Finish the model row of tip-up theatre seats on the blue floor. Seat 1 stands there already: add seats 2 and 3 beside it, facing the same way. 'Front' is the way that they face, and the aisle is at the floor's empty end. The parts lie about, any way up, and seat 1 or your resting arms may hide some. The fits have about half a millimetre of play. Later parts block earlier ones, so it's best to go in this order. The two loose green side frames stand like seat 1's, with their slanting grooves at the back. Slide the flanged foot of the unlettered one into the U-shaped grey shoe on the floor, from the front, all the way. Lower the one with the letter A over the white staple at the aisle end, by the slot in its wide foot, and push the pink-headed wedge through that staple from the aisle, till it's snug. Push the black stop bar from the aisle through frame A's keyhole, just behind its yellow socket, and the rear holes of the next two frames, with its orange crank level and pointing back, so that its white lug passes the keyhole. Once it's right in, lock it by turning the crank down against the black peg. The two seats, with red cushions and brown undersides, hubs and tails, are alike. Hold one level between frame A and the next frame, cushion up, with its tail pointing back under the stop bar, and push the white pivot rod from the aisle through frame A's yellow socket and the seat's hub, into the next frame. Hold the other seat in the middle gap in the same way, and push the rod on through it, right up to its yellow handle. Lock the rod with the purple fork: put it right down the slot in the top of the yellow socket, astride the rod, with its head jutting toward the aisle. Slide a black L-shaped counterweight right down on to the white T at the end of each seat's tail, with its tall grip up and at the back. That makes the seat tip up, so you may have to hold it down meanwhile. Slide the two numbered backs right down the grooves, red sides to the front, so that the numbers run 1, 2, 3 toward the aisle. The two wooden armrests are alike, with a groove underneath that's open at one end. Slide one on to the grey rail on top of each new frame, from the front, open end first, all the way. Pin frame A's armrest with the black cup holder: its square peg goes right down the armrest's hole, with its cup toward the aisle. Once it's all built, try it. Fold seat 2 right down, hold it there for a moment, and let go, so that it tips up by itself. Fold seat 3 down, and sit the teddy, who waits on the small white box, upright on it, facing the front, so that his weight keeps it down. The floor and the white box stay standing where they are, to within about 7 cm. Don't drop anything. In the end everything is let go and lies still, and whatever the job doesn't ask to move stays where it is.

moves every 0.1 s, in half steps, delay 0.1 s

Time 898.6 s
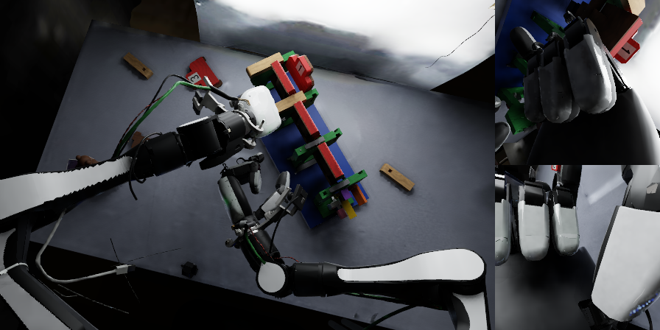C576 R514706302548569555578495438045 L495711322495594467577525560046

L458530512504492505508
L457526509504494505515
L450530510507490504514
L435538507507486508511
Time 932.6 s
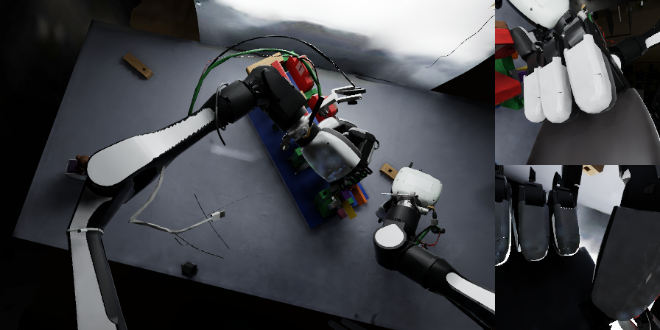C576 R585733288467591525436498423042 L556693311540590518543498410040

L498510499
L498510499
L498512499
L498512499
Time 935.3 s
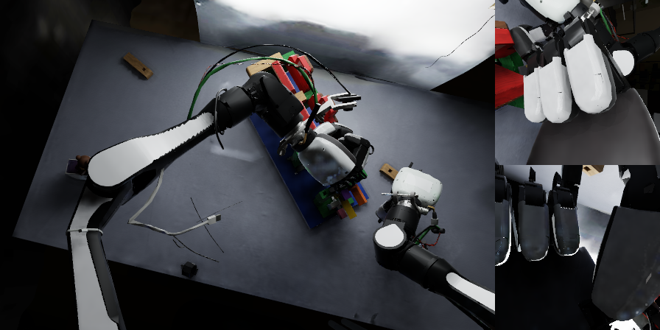C576 R585733288467591525436498423042 L555698310540590519543500410040

hold
L503496504
L503492504
L503490504
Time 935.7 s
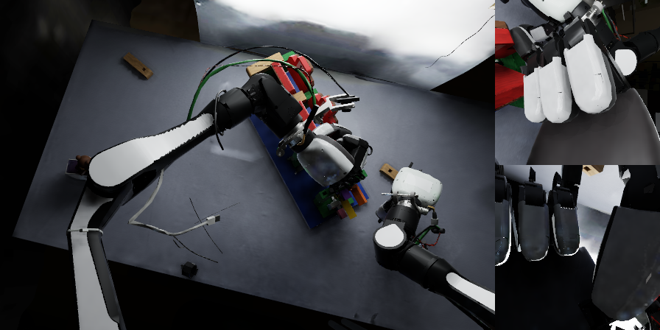C576 R585733288467591525436498423042 L555699310540590519543500410040

L503490504
L503490504
L503492504
L503494504
L502494501
L502496501
L502496501
L502496501
L502496501
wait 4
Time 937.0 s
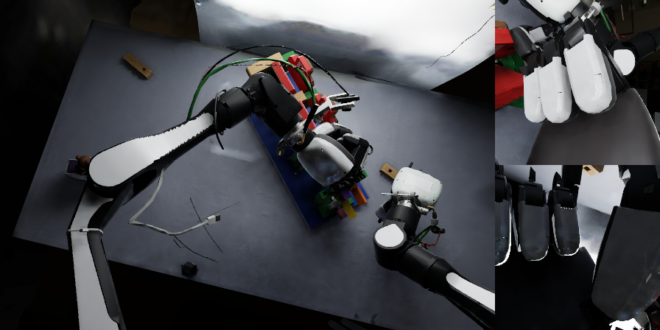C576 R585733288467591525436498423042 L555698310541589519543500410040

hold
L498506499499500502490
L496512498
L496518498496500503490
L495518497
L497516496
L497512496
L497510496
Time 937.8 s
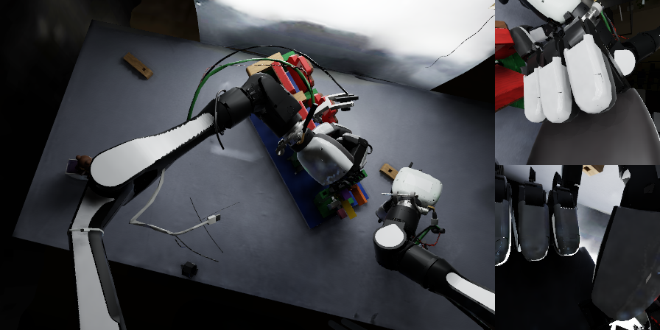C576 R585733288467591525436498423042 L555699310541589518543498410040

L497510496
L497510496
L497510496
L497508496
L497508496
L497506496
L497506496
L498506499
L498506499
L498506499
L499506497
L499504497
L498504499
L498504499
L498504499
L498504499
L498504499
L498504499
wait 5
L498502499499500502518
L498502499501500503518
L498502499502500501515
L501498503503500499509
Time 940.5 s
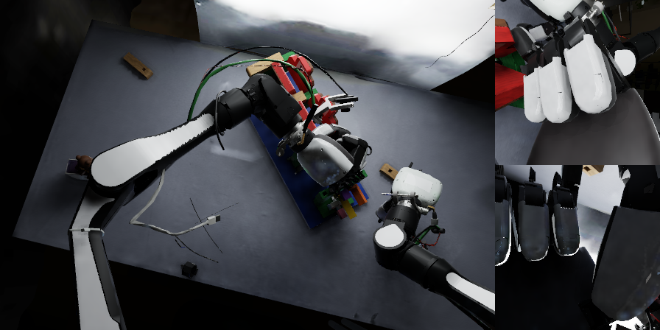C576 R585733288467591525436498423042 L555700310540590517543498410045

L500498504503500499507
L499498506503500499506
L500498504501500498506
L500498504500500500505
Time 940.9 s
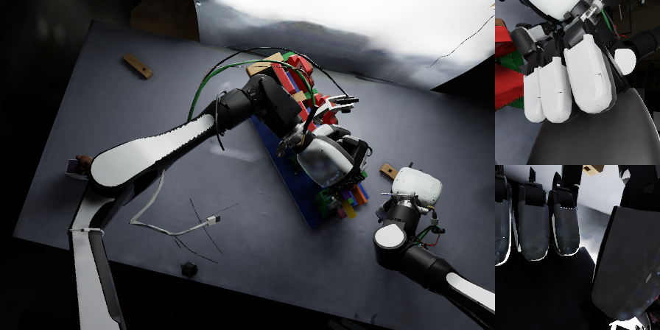C576 R585733288467591525436498423042 L555700309541590517543498410048

L500498504500498500505
L500498504500498500505
L500498504500498500505
L501498503500500500505
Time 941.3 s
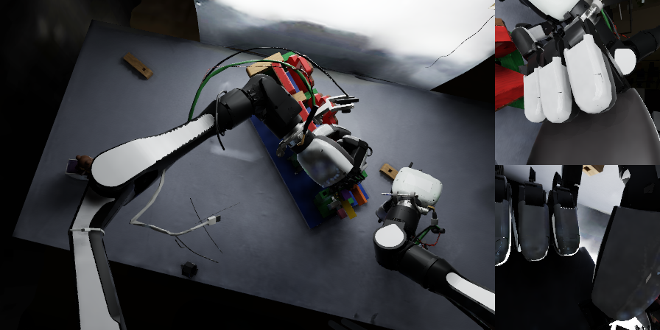C576 R585733288467591525436498423042 L555700309541590517543498410048

L501498503500500500505
L500498504500498500505
L499498502500498500505
L499498502501500498505
L500500500501500498505
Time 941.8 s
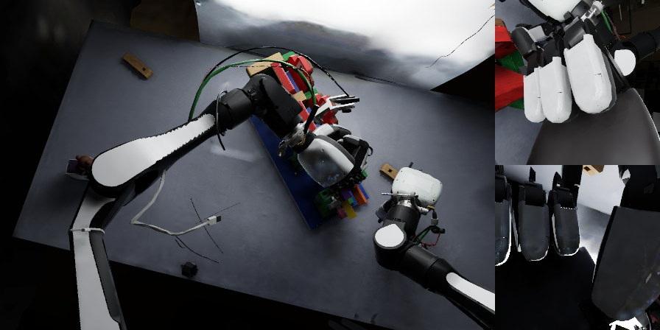C576 R585733288467591525436498423042 L555700309540590517543498410048

L500500500500500500505
L500498500500500500505
L500498500500500500505
R508504529 L501492503500500500505
R514510555 L503486506500500500505
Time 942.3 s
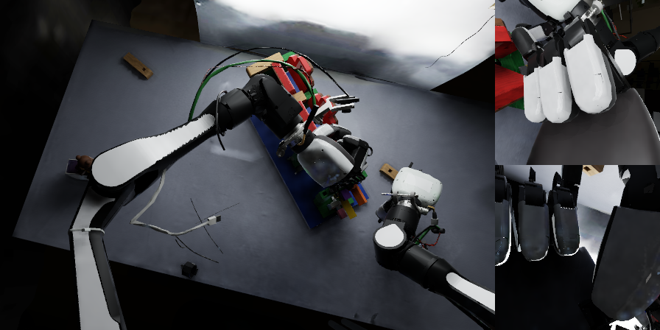C576 R586733288466591525436498423042 L555700309540590517543498410048

R518512570 L502468505501500498505
R517514567 L502454505502500496505
R508510545 L504452505501500494505
R508510538 L510444498500502491505
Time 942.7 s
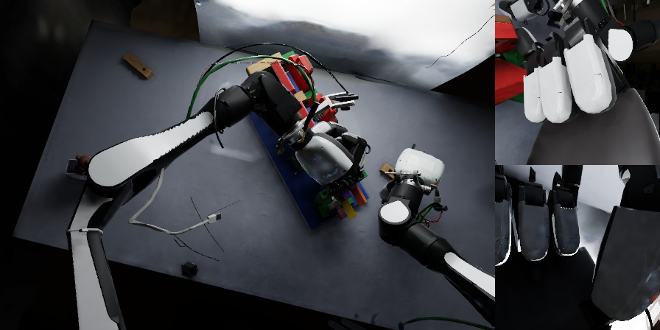C576 R589735300467591526436498423042 L553699311536591518544500410049

R508514533 L512442495500502491505
R505516534 L512442495500502491500
R503510524 L512452495500504491500
R501514512 L512464495500504491500
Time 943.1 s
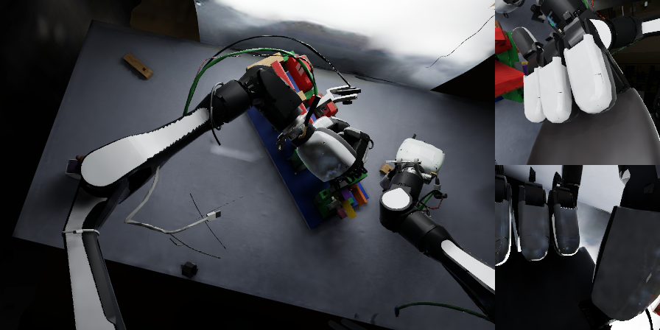C576 R591737305467591526436498423042 L553694311537591518545500410049

R499518506 L512470495499502493500
R499520502 L512472495499502493500
R498518499 L513472493500504491500
R498518499 L513472493500504491500
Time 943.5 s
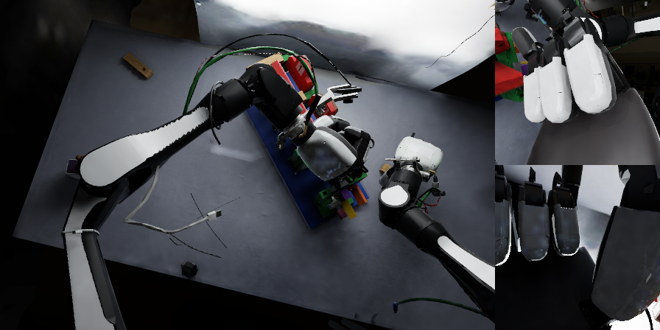C576 R591739307466591526436498423042 L553693311536591518544500410049

R497516501501498498494 L513472493499504493500
R497514501501498498494 L509478496500502496500
R498510499498500499462 L506488497
R498506499497500501464 L502496496
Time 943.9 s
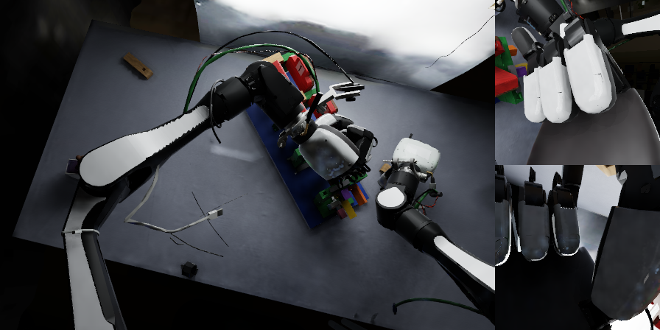C576 R591742307467591526436499423030 L554690311539590518544500410049

R498502499500500500480
R498502499500500500483
R498502499500500500483
R498502499500500500483
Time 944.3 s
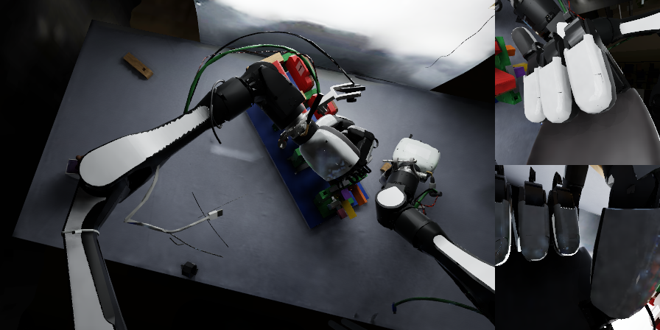C576 R591742307467591526436499423020 L554690310539590518543499410049

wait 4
R501484498 L484502527503488490500
R501468498 L466504552506478480500
R502470501 L462512548502480488500
R507462504 L456518549504476488500
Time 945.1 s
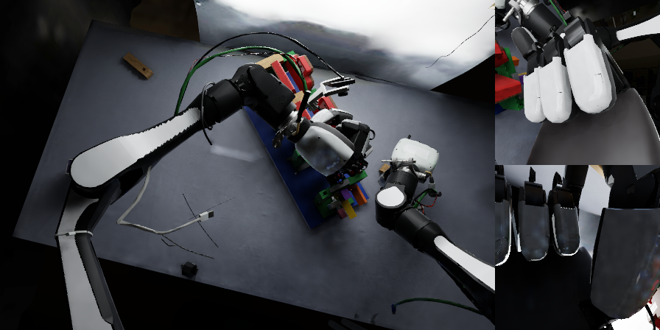C576 R590740306466591525437498423020 L552688315546586523550497413049

R508456502 L459508553507472481500
R507466504 L457512552509468482500
R507482504 L455514556511466483500
R506492501 L462510548510466485496
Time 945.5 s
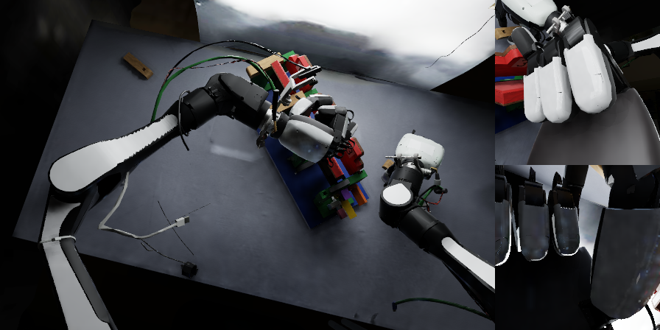C576 R590734307466591526437498423020 L545689326552577538564494424049

R504494500 L467508542509468487500
R504496500 L455500535506466489500
R504498500 L441496530503464490500
L427498528501468494500
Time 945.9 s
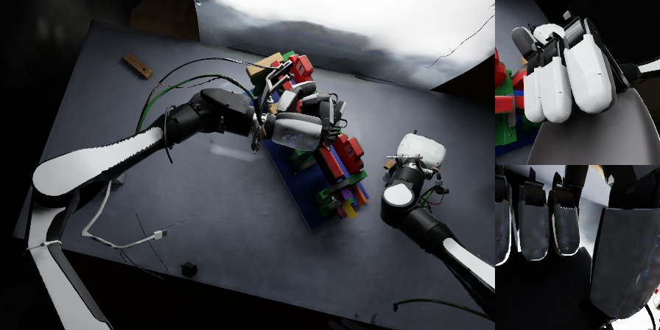C576 R590734307467591526436499423020 L538688335550567555580490440049

L424506526496472498500
L424508526496474500500
L427510528496476500500
L428514530496476500500
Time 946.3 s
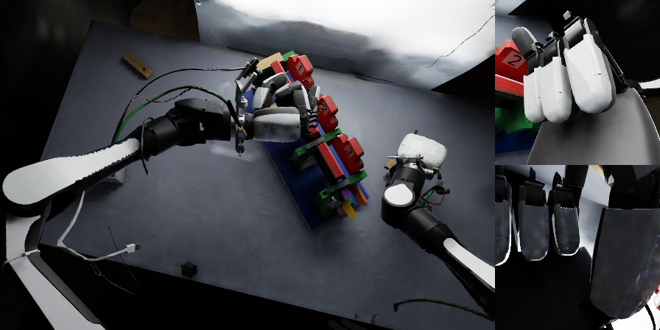C576 R591734307467591526436499423020 L525687340541566563589486457049

L427516532496476500500
L452512518496484500500
L455514522497484501500
L449516530496480498500
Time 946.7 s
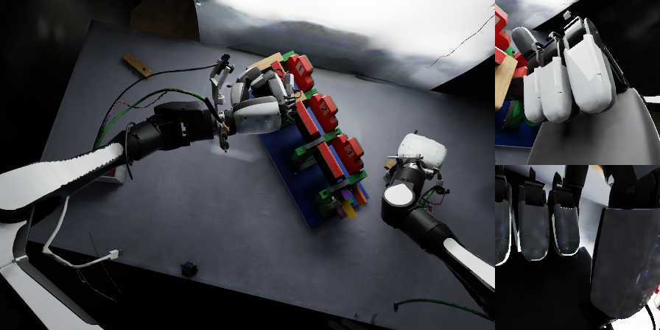C576 R591734307467591526436499423020 L513689346532567567594484471049

L439520536496476500500
L437522544496472500500
L438524547494470499500
L448526540495476502500
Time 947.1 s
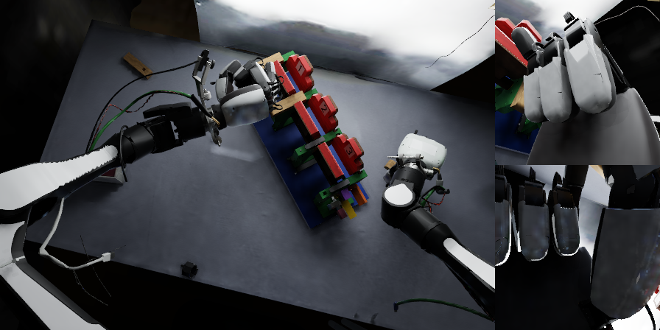C576 R591734307467591526436499423020 L503692353522569569597481488049

L454528541495476502495
L454532546493472501495
L461532541493476501500
L459534540491478500500
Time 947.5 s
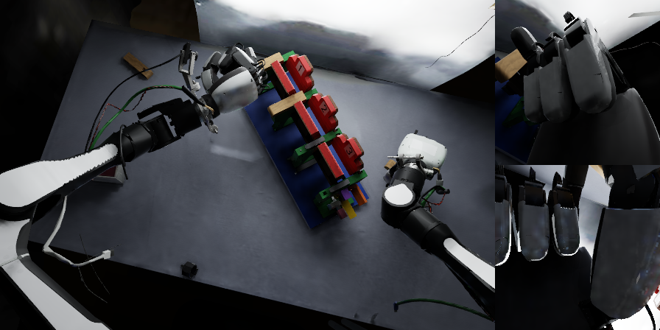C576 R591734307467591526436499423020 L493697362510572569598480507047

L453536543489478499500
L450534544488478501500
L444534539484478501495
L440534534480480499495
